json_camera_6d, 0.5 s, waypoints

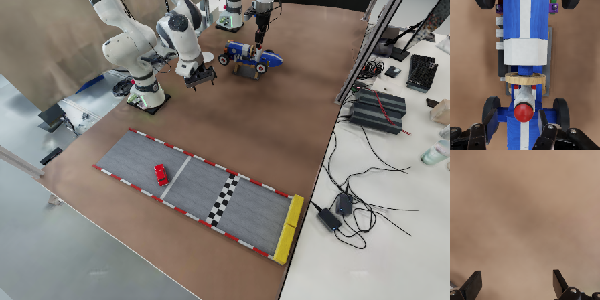R -104 -313 1005, 15 33 93, -94 33 3, 88. L 206 -631 1205, 1 58 82, 39 -75 53, 55. Camera 869, -2 -56 -83
{"right": {"position": [-0.104, -0.313, 1.005], "rotation": [0.293, 0.885, -0.362, -0.945, 0.326, 0.032], "gripper": 0.088}, "left": {"position": [0.206, -0.631, 1.205], "rotation": [-0.920, -0.312, 0.238, 0.393, -0.753, 0.528], "gripper": 0.055}}

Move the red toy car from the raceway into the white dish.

{"right": {"position": [-0.140, -0.249, 0.981], "rotation": [0.282, 0.874, -0.396, -0.951, 0.308, 0.002], "gripper": 0.088}, "left": {"position": [0.186, -0.664, 1.207], "rotation": [-0.917, -0.325, 0.231, 0.395, -0.660, 0.639], "gripper": 0.088}}
